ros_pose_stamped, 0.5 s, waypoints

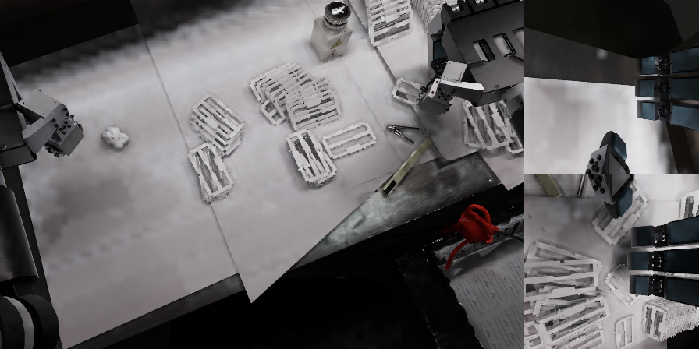R 594 -248 39, -6 -15 -99, -87 50 -2, 26, tips -111 -69 128, -99 -99 125, -74 -116 126, -52 -136 121. L 488 363 120, -9 17 -98, 45 89 12, 43, tips -109 64 133, -109 113 132, -84 131 132, -61 150 125. Camera 288 57 547, 29 -1 -96, -2 -100 0
right_pose: {position: {x: 0.5945, y: -0.2480, z: 0.0388}, orientation: {x: 0.500, y: -0.862, z: 0.050, w: 0.066}}
right_gripper: {position: 0.0262}
right_thumb: {thumb_x: -0.1112, thumb_y: -0.0690, thumb_z: 0.1277}
right_index: {index_x: -0.0992, index_y: -0.0991, index_z: 0.1247}
right_middle: {middle_x: -0.0742, middle_y: -0.1164, middle_z: 0.1264}
right_ring: {ring_x: -0.0519, ring_y: -0.1355, ring_z: 0.1206}
left_pose: {position: {x: 0.4880, y: 0.3634, z: 0.1196}, orientation: {x: -0.225, y: -0.970, z: -0.075, w: 0.061}}
left_gripper: {position: 0.0427}
left_thumb: {thumb_x: -0.1086, thumb_y: 0.0637, thumb_z: 0.1325}
left_index: {index_x: -0.1090, index_y: 0.1132, index_z: 0.1324}
left_middle: {middle_x: -0.0842, middle_y: 0.1314, middle_z: 0.1323}
left_ring: {ring_x: -0.0612, ring_y: 0.1504, ring_z: 0.1250}

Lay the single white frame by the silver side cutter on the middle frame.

right_pose: {position: {x: 0.5894, y: -0.2488, z: 0.0394}, orientation: {x: 0.432, y: -0.898, z: 0.042, w: 0.068}}
right_gripper: {position: 0.0260}
right_index: {index_x: -0.0989, index_y: -0.0987, index_z: 0.1245}
left_pose: {position: {x: 0.4880, y: 0.3632, z: 0.1197}, orientation: {x: -0.226, y: -0.969, z: -0.075, w: 0.062}}
left_gripper: {position: 0.0418}
left_thumb: {thumb_x: -0.1087, thumb_y: 0.0633, thumb_z: 0.1327}
left_index: {index_x: -0.1095, index_y: 0.1139, index_z: 0.1325}
left_middle: {middle_x: -0.0841, middle_y: 0.1313, middle_z: 0.1323}
